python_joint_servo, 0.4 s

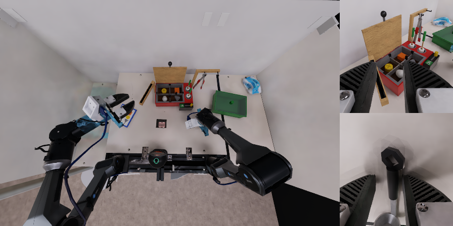R joints 25 94 -47 -19 54 -65, 242 -240 15, 4 -27 -96, 98 22 -2, 33. L joints 17 60 -39 -80 60 101, 295 164 267, 67 -69 -28, -71 -70 -1, 32. Camera 115 -16 691, 28 -1 -96, 2 -100 1
right.servo_j([0.430, 1.633, -0.813, -0.327, 0.940, -1.128])
right.gripper.move(0.033)
left.servo_j([0.294, 1.039, -0.682, -1.398, 1.052, 1.762])
left.gripper.move(0.032)

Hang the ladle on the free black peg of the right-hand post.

right.servo_j([0.423, 1.631, -0.808, -0.331, 0.919, -1.116])
right.gripper.move(0.003)
